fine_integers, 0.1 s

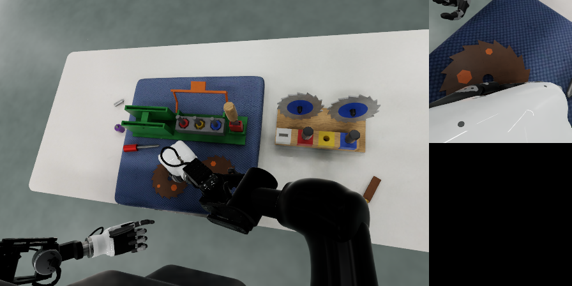R 291 156 53, -36 55 -76, 76 64 11, 0, tips -36 136 215, -32 152 203, -40 120 159, -60 125 150, -80 130 142. L 147 187 48, 65 -76 0, 0 0 -100, 22, tips 36 126 222, 32 165 207, 41 123 159, 61 128 151, 82 135 145. Camera 228 -136 745, 22 23 -95, 14 -97 -20
29144,15570,5317,-10059,-22873,-5107,0,-3626,13584,21540,-3159,15156,20271,-3953,11991,15856,-6008,12493,15003,-8022,12988,14197,14686,18694,4826,-6708,18137,-18170,2192,3624,12624,22183,3206,16481,20747,4100,12276,15926,6140,12788,15115,8185,13469,14484

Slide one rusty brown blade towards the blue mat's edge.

28986,15618,4769,-10029,-22856,-5103,0,-3621,13534,21567,-3158,15219,20288,-3952,11991,15854,-6008,12493,15003,-8022,12988,14197,14701,18705,4828,-6705,18144,-18161,2600,3625,12692,22159,3211,16440,20744,4100,12276,15926,6139,12788,15113,8185,13469,14484
